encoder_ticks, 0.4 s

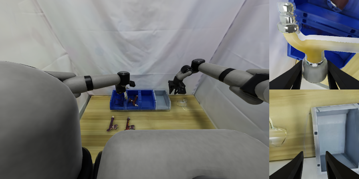R joints -51 44 -46 -70 -33 -74 -74, 477 -236 146, -16 5 -99, 9 100 4, 35. L joints -54 42 -69 -110 -15 75 -56, 501 178 144, 19 21 -96, -94 -24 -24, 37. Torso joints 630. Base. Camera 66 58 617, 69 0 -72, -1 -100 -1
1473,2544,1524,1248,1668,1204,1204,35,1437,2523,1258,798,1875,2904,1407,37,630,0,0,2048

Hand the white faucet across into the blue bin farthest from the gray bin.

1487,2533,1543,1228,1609,1200,1209,36,1402,2494,1232,861,1921,2916,1395,0,630,0,0,2048
